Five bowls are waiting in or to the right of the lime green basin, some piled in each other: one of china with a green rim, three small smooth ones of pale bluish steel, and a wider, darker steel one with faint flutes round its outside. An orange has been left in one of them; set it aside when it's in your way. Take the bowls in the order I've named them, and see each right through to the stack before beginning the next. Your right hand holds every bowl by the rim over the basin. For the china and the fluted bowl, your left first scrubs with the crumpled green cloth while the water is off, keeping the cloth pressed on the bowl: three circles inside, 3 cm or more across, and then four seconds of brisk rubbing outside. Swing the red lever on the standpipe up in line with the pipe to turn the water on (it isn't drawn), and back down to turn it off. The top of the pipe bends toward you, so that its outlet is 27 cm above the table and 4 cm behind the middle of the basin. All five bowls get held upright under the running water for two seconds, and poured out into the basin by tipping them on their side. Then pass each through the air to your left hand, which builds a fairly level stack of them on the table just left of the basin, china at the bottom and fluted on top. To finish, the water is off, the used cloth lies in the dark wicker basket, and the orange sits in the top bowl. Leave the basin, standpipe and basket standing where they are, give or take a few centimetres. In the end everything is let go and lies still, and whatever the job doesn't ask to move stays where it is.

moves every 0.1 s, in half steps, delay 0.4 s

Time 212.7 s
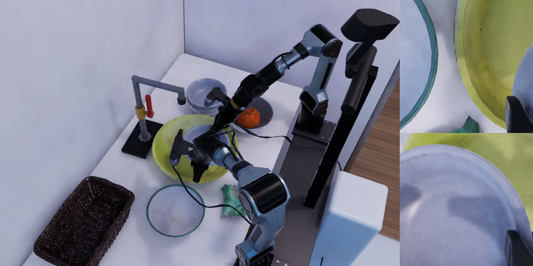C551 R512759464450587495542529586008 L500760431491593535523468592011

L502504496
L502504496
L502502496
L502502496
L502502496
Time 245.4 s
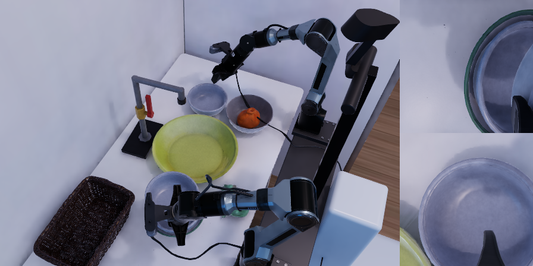C551 R517764533452588507570533564042 L481757380476592531490466593007

R495498511
R495498511
R496496509
R495498507
R497498503
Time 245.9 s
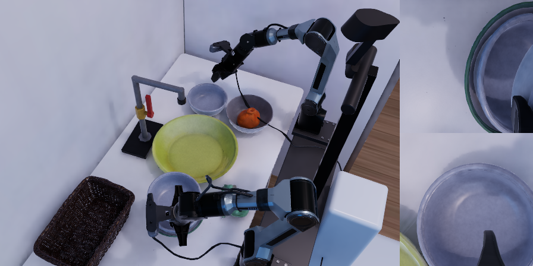C551 R517764535451587508570533563042 L482758380478592532490466593007

hold
hold
hold
L500510500
L500522500
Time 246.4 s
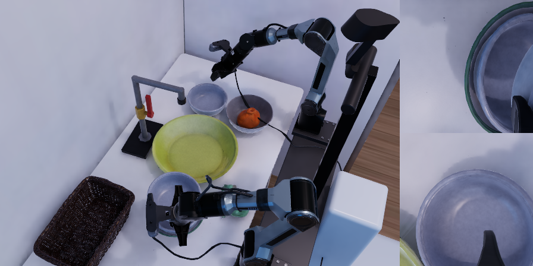C551 R516763536450586509570533564042 L482758380478592532490466593007

R508510506 L498542499
R515520511 L496558500
R529538519 L494560499
R543554523 L494556498
R538560514 L494538498
R524556506 L494526498
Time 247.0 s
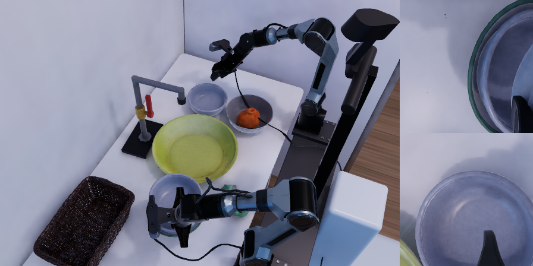C551 R516763537450586510569533564042 L483762380479592532491465593007

R506562492 L494516498
R496568485 L494512498
R493568480 L496508498498500499514
R492562477 L496506498498498499511
R496544479 L498506499498498499507
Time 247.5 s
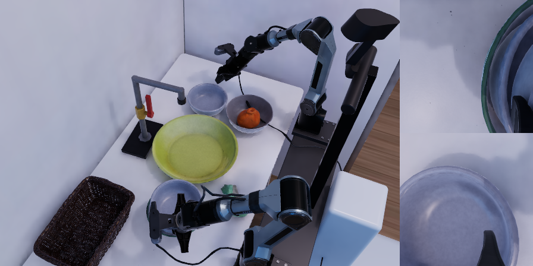C551 R521773541449586510569533564042 L483770380478592532491465593007

R501528483 L499506497
R504516486496500498460 L500500496
R506512487497500497460 L502494494
R506510485497500497473 L502472490
R506510485497500497492 L504452486
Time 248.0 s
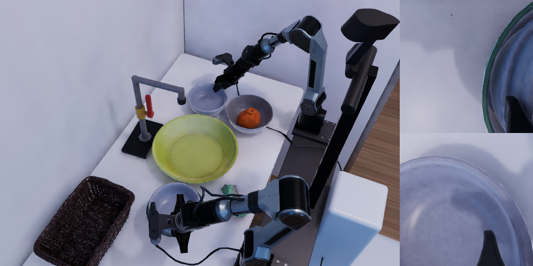C551 R519783539449585510570534563042 L482770380477592532490465593017

R506510485494498498494 L503428488498502499533
R507508488494498498494 L505416493498502499533
R507508488497498497494 L506430496498502499520
R507506490 L507440499
R506504492 L508446501
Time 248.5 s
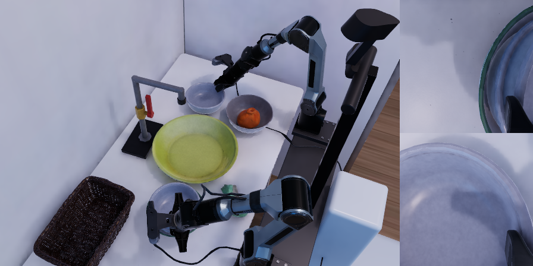C551 R519783539449585511570533563007 L482766380477592532490465593024

R506494492 L507460499
R503484493498498499494 L507476499
R501462494 L507490499
R496442494497498503494 L505494498
R492444499 L505496498
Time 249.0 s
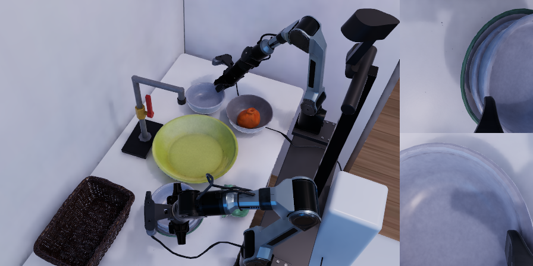C551 R519783539450586511570533563007 L481752380477592533489464593049

R485432509503502508494 L505494498
R480426517504504511494 L504496500
R478424521506504511494
R478428521506504511494
R479436519507504509494
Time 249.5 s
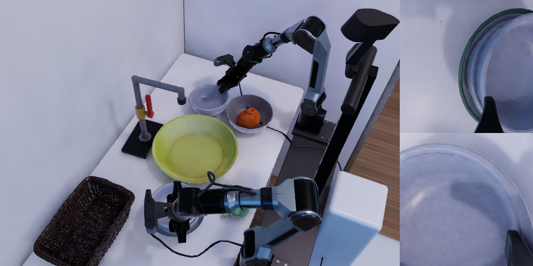C551 R522780535454589505569533564007 L482751379478592532490465593049

R479442519505506509494
R479446519504506511494
R479446519506504511494
R480444517506504511494
R479442519506504511494
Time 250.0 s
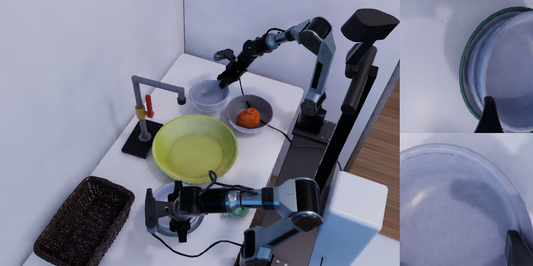C551 R522774535454589505569532564007 L482751379478592532490466593049

R479446519506506511494
R479452519506506511494
R479456519506506511494
R479458519506504511494
R477458518505504513494
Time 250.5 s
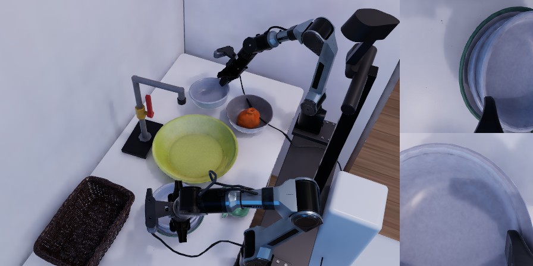C551 R522771535455589505570532564007 L482751379478592532490466593049

R478460517507504514494
R482466516506504511494
R488478512503504508494
R492488509
R496496505
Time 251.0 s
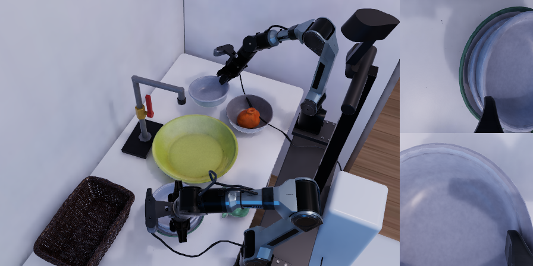C551 R522768536454589506570532564007 L482751379478592532490466593049

hold
hold
hold
hold
hold
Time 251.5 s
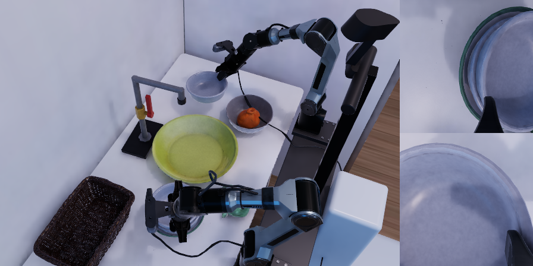C551 R520765537451587508569533564007 L482751379478592532490466593049

R494500484501496498494
R487498468501492498494
R476498444502488496494
R468496428502482494494
R463494423502482494494
R462492421503480497494
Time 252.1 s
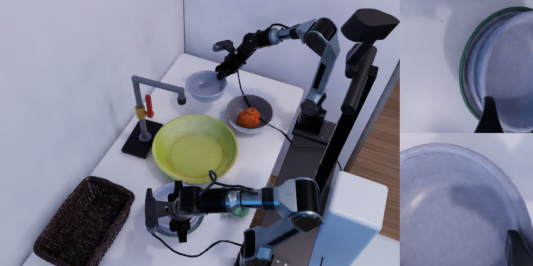C551 R519765537450586509570534563007 L482751379478592532490466593049

R463496419503480497494
R465498415504480495494
R475500437504486495494
R474504439504486495494
R473506432504486495494
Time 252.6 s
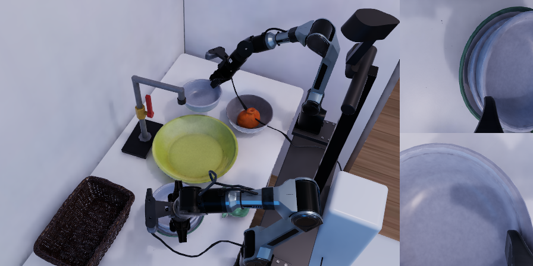C551 R512763523450587505563532570007 L482751379478592532490466593049

R467506420504484495494
R475506437503486497494
R477506438503488497494
R473506432503486497494
R466504422505486498494
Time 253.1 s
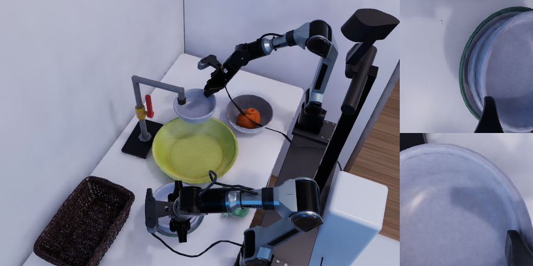C551 R506762509450587502556531577007 L482751379478592532490466593050

R470504424504486500494
R476504433504488500494
R487506460505492498494
R493506480505496498494
R499506493503496497494
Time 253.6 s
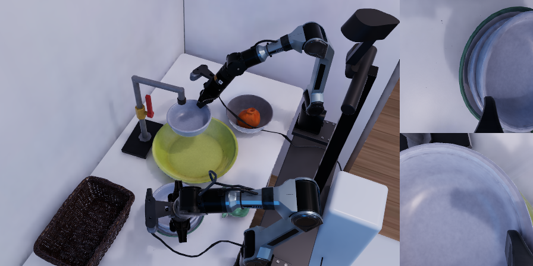C551 R499761495449586498550531581007 L482751379478592532490466593050

R501508498503496497494
R501508498503496497494
R501508498503496497494
R501506498
R501504498
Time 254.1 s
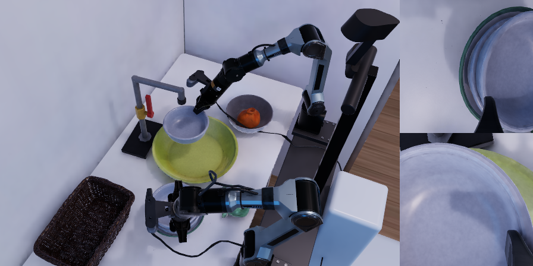C551 R497761488449586498547531583007 L482751379478592532490466593050

hold
hold
hold
hold
hold
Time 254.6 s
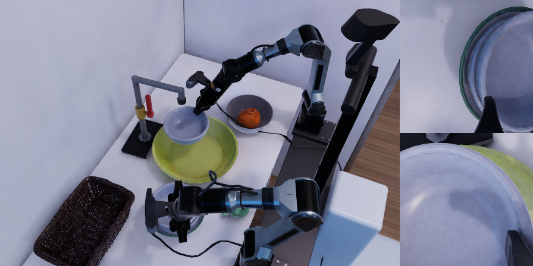C551 R497762488450586498547529583007 L482751379478592532490466593050

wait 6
R501500498502498501494
R505498498506492507494
R508494497509484510494
R514490497514474519494
R515482496518468525494
R513476495520466530494
R509474493522466531494
R508472492523466534494
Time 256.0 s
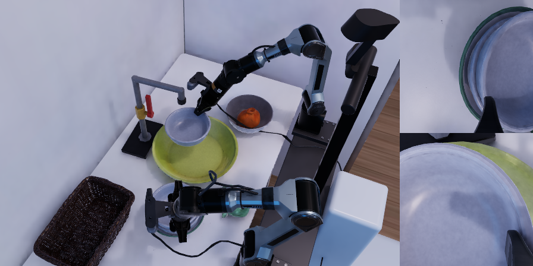C551 R498762488448586498541527587007 L482751379478592532490466593050

R508472491524466534494
R506472492526466535494
R504470491527468533494
R503468488527470533494
R503466488526470535494
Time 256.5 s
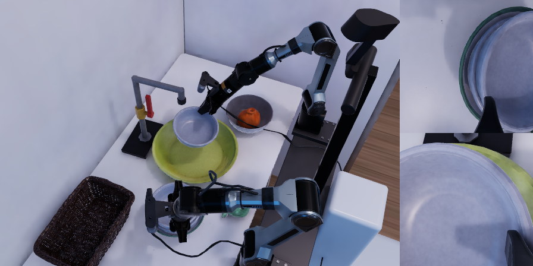C551 R501759487435576496515518597007 L482751379478592532490466593050

R504466486528472536494
R504464486530472537494
R504464486530474537494
R505462489528478536494
R506462487530480537494
